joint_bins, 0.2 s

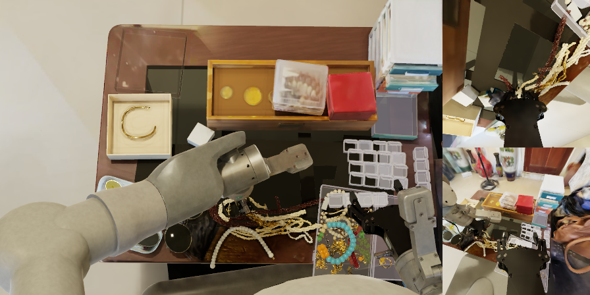R joints -59 13 2 -129 8 13 1, 268 -228 202, 83 11 -54, 12 -99 -2, 69. L joints -52 6 104 -64 -53 59 -7, 329 -10 14, 1 -3 -100, -96 -28 0, 15. Camera 133 51 1272, 23 -3 -97, -14 -99 0

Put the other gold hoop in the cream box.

128 128 128 128 128 128 128 255 128 127 129 130 128 128 127 60
